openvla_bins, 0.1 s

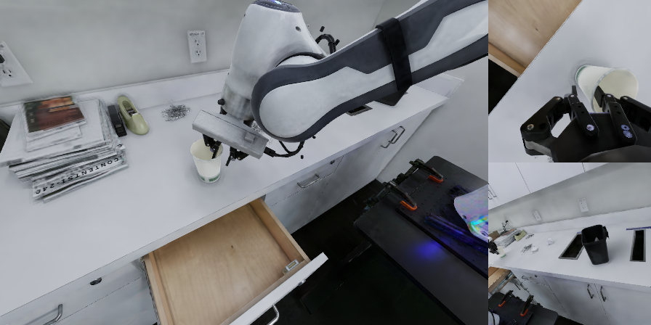R -60 -11 522, -31 62 72, -91 -40 -5, 36. Camera 448, 6 -71 -70

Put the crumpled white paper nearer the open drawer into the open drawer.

129 125 125 128 128 128 158
